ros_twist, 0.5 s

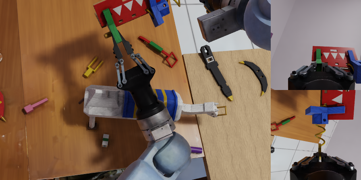R 736 -41 309, 70 7 -72, 63 41 66, 6. L 641 147 270, 84 42 34, 35 -91 23, 14. Camera 294 213 872, 34 -16 -93, -6 -99 14

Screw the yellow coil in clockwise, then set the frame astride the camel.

right_twist: {linear: {x: 0.000, y: 0.001, z: -0.001}, angular: {x: 0.00, y: 0.00, z: 0.00}}
right_gripper: {position: 0.029}
left_twist: {linear: {x: 0.000, y: 0.000, z: 0.000}, angular: {x: 0.00, y: 0.00, z: 0.00}}
left_gripper: {position: 0.000}
